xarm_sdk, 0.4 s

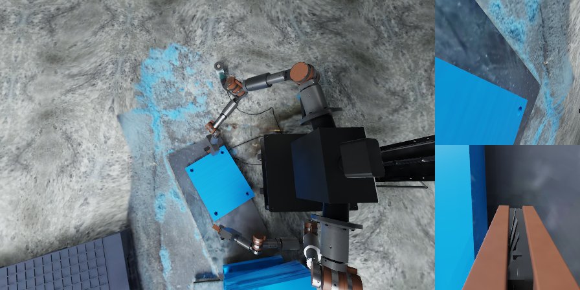R 498 -195 59, 23 26 -94, 45 -88 -13, 0. L 443 341 218, 77 -32 -56, 52 -22 83, 67. Camera 444 62 1497, -1 -21 -98, -100 3 0
right.set_servo_cartesian([497.7, -194.8, 58.8, -171.9, -18.6, 24.4])
right.set_gripper_position(0)
left.set_servo_cartesian([443.5, 340.7, 218.4, 124.1, -0.2, 67.4])
left.set_gripper_position(797)

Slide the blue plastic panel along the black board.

right.set_servo_cartesian([490.7, -177.8, 58.4, -171.8, -18.8, 24.7])
left.set_servo_cartesian([443.5, 340.8, 218.4, 124.2, -0.2, 67.4])
left.set_gripper_position(774)
